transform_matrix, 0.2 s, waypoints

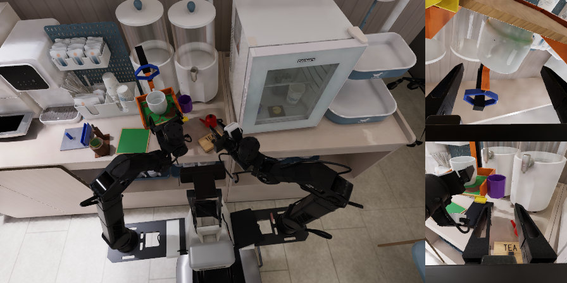R 292 -60 265, 86 50 0, 50 -86 0, 28. L 397 134 240, 95 33 -1, -31 90 -29, 93. Camera -162 -17 917, 51 -4 -86, -10 -100 -2
right matrix: 0.001 0.504 0.864 0.292 -0.001 -0.864 0.504 -0.060 1.000 -0.001 0.000 0.265; gripper: 0.028
left matrix: 0.089 -0.314 0.945 0.397 -0.281 0.903 0.326 0.134 -0.956 -0.294 -0.008 0.240; gripper: 0.093

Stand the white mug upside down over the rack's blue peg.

right matrix: 0.001 0.505 0.863 0.292 -0.001 -0.863 0.505 -0.059 1.000 -0.001 0.000 0.265; gripper: 0.026
left matrix: 0.089 -0.313 0.946 0.414 -0.281 0.903 0.325 0.141 -0.955 -0.295 -0.008 0.240; gripper: 0.094
